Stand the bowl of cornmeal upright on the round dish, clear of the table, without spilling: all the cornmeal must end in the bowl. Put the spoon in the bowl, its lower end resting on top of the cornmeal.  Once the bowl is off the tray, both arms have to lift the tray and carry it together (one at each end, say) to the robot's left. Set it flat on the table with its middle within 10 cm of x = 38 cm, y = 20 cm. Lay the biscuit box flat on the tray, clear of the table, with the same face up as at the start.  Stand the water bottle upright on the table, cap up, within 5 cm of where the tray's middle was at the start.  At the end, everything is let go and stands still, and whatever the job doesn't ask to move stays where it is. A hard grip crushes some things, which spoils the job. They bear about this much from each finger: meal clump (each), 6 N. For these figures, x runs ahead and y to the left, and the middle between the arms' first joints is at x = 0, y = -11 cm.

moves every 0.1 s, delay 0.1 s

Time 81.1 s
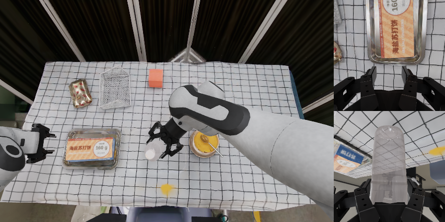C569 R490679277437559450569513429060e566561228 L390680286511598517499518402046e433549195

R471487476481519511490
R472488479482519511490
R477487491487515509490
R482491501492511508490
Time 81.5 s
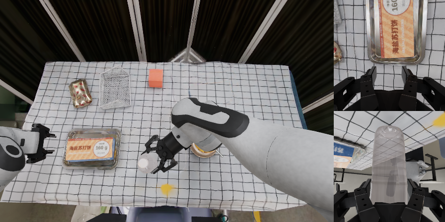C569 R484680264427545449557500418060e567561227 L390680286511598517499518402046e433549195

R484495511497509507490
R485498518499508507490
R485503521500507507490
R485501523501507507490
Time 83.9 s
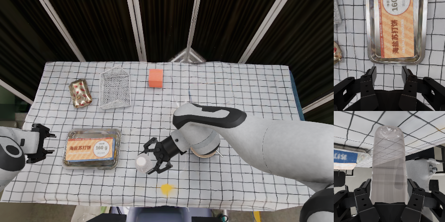C569 R479687266419537453550500413060e573569237 L390680286511598517499518402046e433549195

R500498498
R501498498
R502498498
R502498498
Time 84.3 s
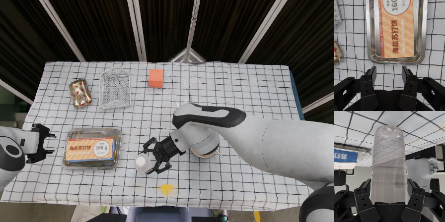C569 R479687266419536453550500413060e573569238 L390680286511598517499518402046e433549195

R503498498
R503498498
R503498498
R502498498
R502499497
R501499496
R501500496
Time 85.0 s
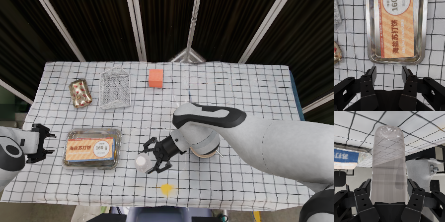C569 R479687266419537454550500413060e572569237 L390680286511598517499518402046e433549195

R500500497
hold
hold
hold
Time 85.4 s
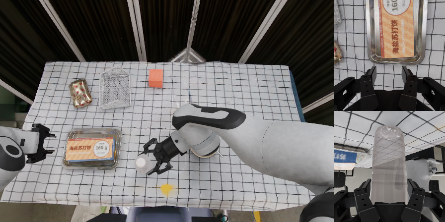C569 R479687265420538453550500413060e572568236 L390680286511598517499518402046e433549195

hold
R500499500500500500524
R500498499500500500524
R500498499500500500524
R501499499500500500519
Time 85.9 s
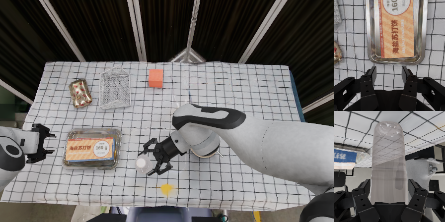C569 R479686265420537453550500413072e572568236 L390680286511598517499518402046e433549195

R510497505501501499508
R519495510
R527490515
R533487518
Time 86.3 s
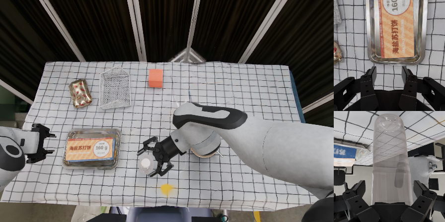C569 R479684265419536453550500414085e571566234 L390680286511598517499518402046e433549195

R536484520
R537482520501499497500
R540476520500498496500
R542471520500498495500
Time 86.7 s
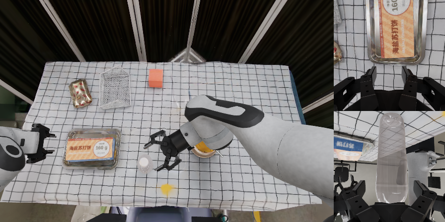C569 R487676270417534455548502412085e571563229 L390680286511598517499518402046e433549195

R535480514500498495500
R527493508500498494500
R518505502500498494500
R513511498499497494500
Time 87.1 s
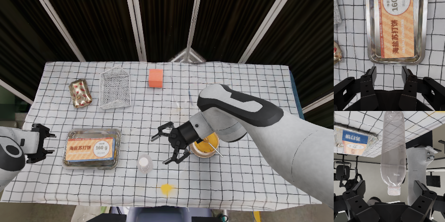C569 R493667275417534456548503412085e570559223 L390680286511598517499518402046e433549195

R512513498499497495500
R512513498499497495500
R510511499499498496500
R507508501
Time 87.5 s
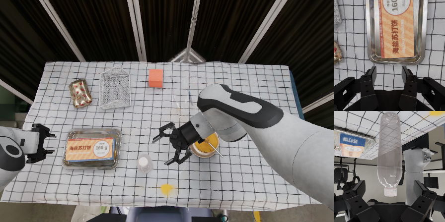C569 R495668274419536454550501413085e569559223 L390680286511598517499518402046e433549195

R503506503
R500504503
R498503503
R497502503
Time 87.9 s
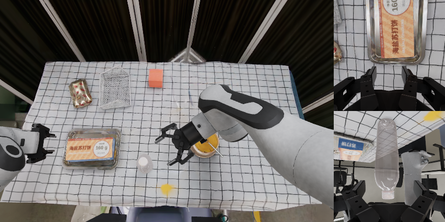C569 R497670274420538454550499413085e569559223 L390680286511598517499518402046e433549195

R497501502
R497500502
R497500501
R498500501
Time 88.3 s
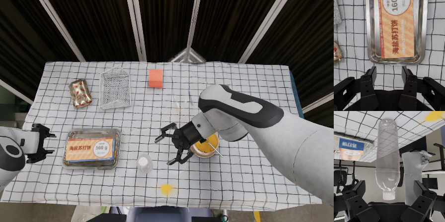C569 R497670274420537454550500413085e570560224 L390680286511598517499518402046e433549195

hold
hold
hold
hold
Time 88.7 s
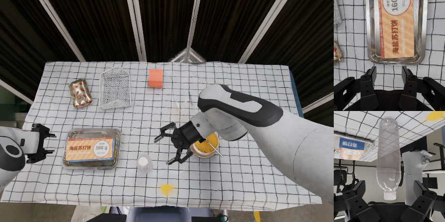C569 R496670275420537453550500413085e571560224 L390680286511598517499518402046e433549195

hold
hold
hold
hold
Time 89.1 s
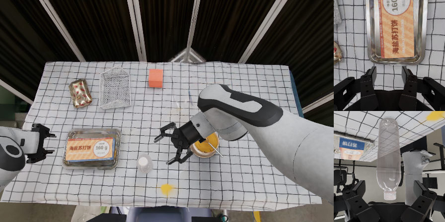C569 R496670275420537453550500413085e571560225 L390680286511598517499518402046e433549195

hold
hold
hold
hold
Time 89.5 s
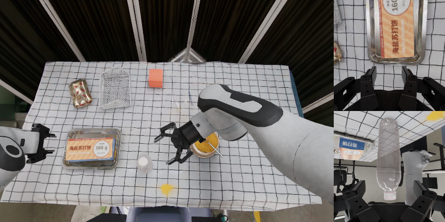C569 R496670275420537453550500413085e571560225 L390680286511598517499518402046e433549195

hold
hold
hold
hold
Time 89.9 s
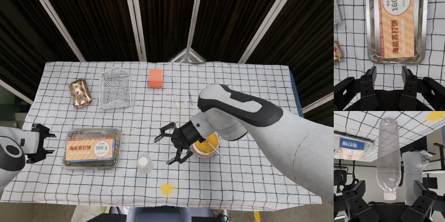C569 R496670275420537453550500413085e571560225 L390680286511598517499518402046e433549195

done
